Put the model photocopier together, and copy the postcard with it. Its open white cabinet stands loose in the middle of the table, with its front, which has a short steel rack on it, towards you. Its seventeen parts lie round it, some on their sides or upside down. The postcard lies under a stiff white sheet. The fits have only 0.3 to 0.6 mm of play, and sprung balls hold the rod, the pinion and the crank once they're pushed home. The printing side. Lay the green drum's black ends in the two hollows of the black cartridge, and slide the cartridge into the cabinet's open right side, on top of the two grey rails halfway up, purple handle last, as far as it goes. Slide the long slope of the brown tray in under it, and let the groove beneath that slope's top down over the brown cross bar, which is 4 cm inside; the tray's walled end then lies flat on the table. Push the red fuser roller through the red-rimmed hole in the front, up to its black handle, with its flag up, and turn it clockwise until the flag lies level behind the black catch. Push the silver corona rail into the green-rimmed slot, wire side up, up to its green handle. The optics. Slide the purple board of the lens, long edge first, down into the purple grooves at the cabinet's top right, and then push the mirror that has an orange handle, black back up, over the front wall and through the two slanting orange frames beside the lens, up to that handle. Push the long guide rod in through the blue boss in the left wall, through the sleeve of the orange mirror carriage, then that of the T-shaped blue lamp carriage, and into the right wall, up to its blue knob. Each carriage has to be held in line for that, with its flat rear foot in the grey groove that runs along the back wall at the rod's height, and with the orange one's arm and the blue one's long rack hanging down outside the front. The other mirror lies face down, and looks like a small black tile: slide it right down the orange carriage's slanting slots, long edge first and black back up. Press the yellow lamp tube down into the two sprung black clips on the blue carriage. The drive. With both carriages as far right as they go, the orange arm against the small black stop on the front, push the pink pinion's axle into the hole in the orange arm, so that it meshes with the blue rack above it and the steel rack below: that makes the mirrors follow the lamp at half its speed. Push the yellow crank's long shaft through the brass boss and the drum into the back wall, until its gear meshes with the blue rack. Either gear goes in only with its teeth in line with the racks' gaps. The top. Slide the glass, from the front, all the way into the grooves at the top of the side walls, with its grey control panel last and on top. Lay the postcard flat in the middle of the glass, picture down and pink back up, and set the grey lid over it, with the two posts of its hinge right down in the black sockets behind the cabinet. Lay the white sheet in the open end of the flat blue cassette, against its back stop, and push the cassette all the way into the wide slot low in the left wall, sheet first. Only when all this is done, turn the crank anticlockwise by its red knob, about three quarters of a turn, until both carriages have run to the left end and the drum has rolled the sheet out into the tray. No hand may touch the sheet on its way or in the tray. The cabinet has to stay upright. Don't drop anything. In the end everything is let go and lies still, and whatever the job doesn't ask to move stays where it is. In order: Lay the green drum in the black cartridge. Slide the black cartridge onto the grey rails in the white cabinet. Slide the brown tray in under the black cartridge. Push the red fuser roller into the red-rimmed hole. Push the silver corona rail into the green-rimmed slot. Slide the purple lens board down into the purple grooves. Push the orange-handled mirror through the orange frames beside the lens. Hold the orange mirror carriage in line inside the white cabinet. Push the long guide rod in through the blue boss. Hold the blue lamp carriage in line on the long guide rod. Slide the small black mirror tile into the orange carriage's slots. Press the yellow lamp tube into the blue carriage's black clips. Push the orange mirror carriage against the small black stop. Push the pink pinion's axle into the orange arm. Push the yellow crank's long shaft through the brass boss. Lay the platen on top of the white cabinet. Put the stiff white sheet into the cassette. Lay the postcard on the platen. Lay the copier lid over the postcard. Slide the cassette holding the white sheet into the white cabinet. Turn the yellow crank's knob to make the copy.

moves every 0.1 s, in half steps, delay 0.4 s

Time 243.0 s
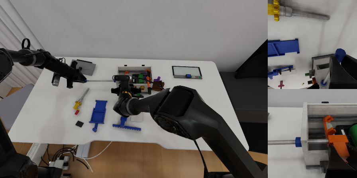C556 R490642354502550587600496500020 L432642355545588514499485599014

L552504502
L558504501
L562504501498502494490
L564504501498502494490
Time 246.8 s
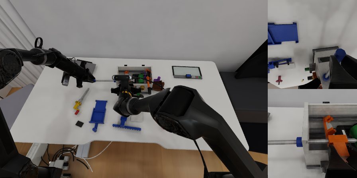C556 R489642354501550587600497501020 L444642355547587512499487599014

R504502498
R504502498
R504502498
R504502498
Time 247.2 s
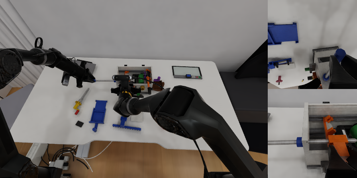C556 R489642354501550587600497501020 L444642355547587512499487599014

hold
hold
hold
hold
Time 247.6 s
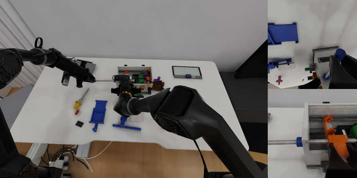C556 R489642354500550587600497501020 L444642355547587512499487599014

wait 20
R498500500498498502514
R498500500498498502509
R498500500498498502506
R496496502
R494496502
R494496502
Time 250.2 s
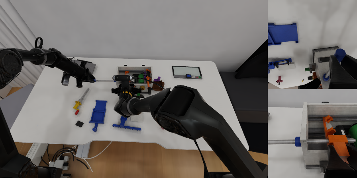C556 R490643353501550587600496501030 L444642355547587512499487599014

R494498502
R496498500
R497474480
R498450458
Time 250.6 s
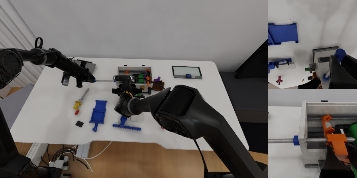C556 R490643353501551586600496501029 L444642355547587512499487599014

R497450446496494506500
R493460438493488514500
R493488446485484523513
R488510455479480529513
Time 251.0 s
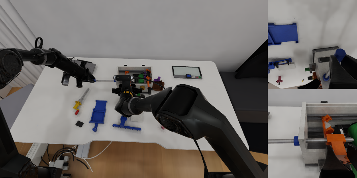C556 R491641352500551586600497502029 L444642355547587512499487599014

R486520459473480531507
R488522463469482531500
R490522464465484530500
R490520462463486528500
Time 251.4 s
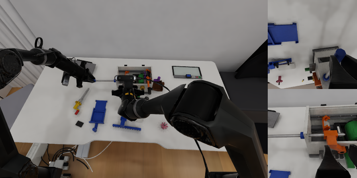C556 R490634342487556582599509509041 L444642355547587512499487599014

R490522458459490524500
R490524456457492520500
R492526454457494514500
R492526452454494510500
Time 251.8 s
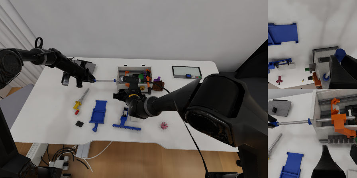C556 R488638337470566568595529514041 L444642355547587512499487599014

R494526450452496506500
R492524452452496504500
R488520455454496502500
R486518455454496502500
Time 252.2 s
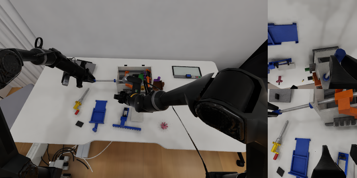C556 R487641330461576552591541508041 L444642355547587512499487599014

R488522455454498496500
R490530450453498488500
R494534448459498478500
R496532450465498470500
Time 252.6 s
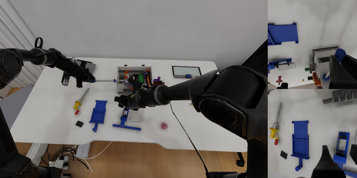C556 R486644321459587526590544496041 L444642355547587512499487599014

R498524464477498475500
R496522466487498473500
R497520470491498472500
R495520470493498472500
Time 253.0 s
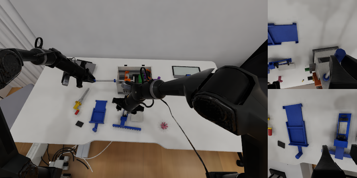C556 R485648314467594505593534487041 L444642355547587512499487599014

R497518476495498478500
R499516478497498480500
R497516480499498480500
R497514478501498478500
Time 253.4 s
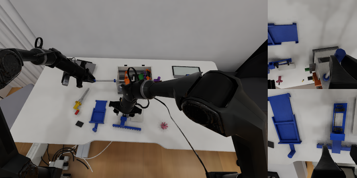C556 R485650310480598499597519486041 L444642355547587512499487599014

R497516478501498478500
R497514480501500480500
R497512486501500488500
R498510492500500494500
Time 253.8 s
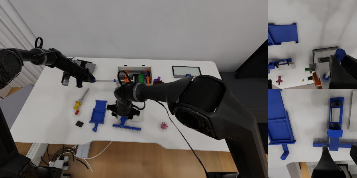C556 R485651308491600499599509486041 L444642355547587512499487599014

R498508494
R498508494
R496508494
R496508494
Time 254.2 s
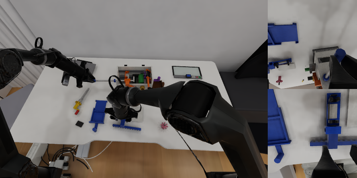C556 R485652306498600500599502486041 L444642355547587512499487599014

R498506494
R498502496
hold
hold
hold
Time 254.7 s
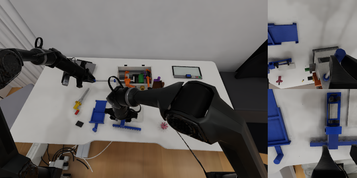C556 R485653305499600499599501486041 L444642355547587512499487599014

hold
R500518500
R500530500
R498538500
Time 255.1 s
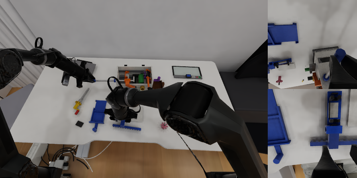C556 R484653305499600499599501486041 L444642355547587512499487599014

R496530502
R492524506
R492518506
R492516506
R492516506
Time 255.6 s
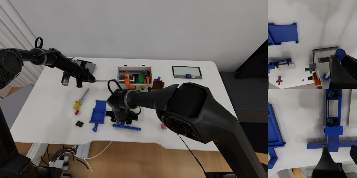C556 R486658304502600498599498486041 L444642355547587512499487599014

R492518508
R492518508
R494512506
R494504506
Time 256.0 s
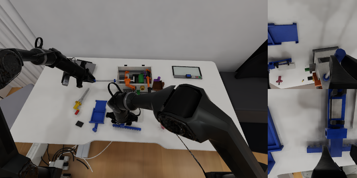C556 R486661304501600498599498486041 L444642355547587512499487599014

R494500506
R496500506
R496500506
R496500506
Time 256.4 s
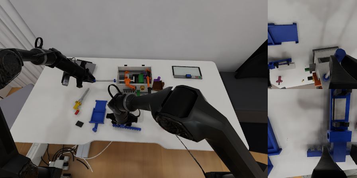C556 R485664304501600498599498486041 L444642355547587512499487599014

R498500506
hold
hold
R502500502500500500460
R502500500498500500460
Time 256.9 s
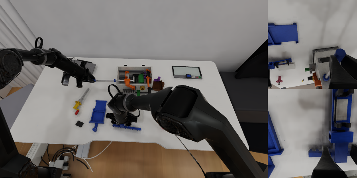C556 R485664304500600498599500486042 L444642355547587512499487599014

R502500500498500500474
R500500500500498500481
R500500498500498500481
R500500498498498500481
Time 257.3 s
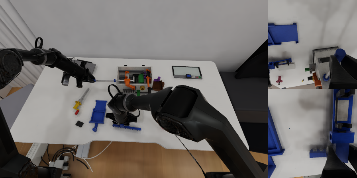C556 R484664305500600499599500487020 L444642355547587512499487599014

hold
hold
hold
hold
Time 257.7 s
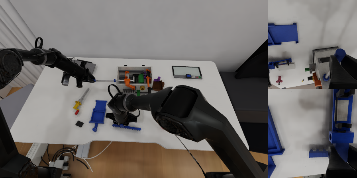C556 R484663305500600499599500487020 L444642355547587512499487599014

R502464502
R506428504500500500490
R517392521504496500490
R528374539506494498490
